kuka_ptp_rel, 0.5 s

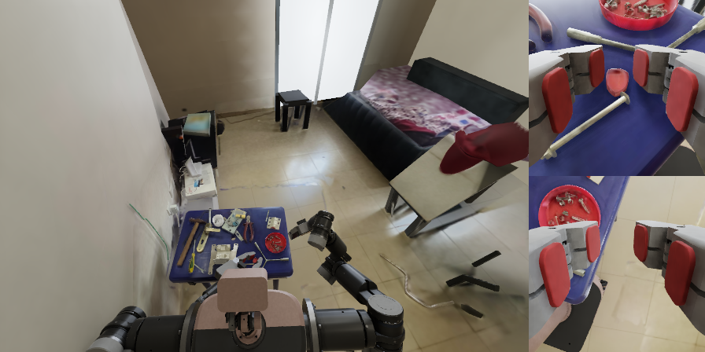R joints -43 104 -134 113 23 -136 -138, 454 -218 153, 32 13 -94, 36 -93 -1, 42. L joints -50 -110 158 -118 49 54 -3, 387 5 19, 64 -52 -56, -64 -77 -2, 35. Camera -84 -58 1225, 67 0 -74, -3 -100 -3

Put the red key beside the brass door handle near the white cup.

R: GRIP(47.6)
L: PTP_REL {A1 0.99, A2 0.84, A3 0.21, A4 -0.75, A5 0.34, A6 -0.63, A7 0.02}
L: GRIP(33.7)
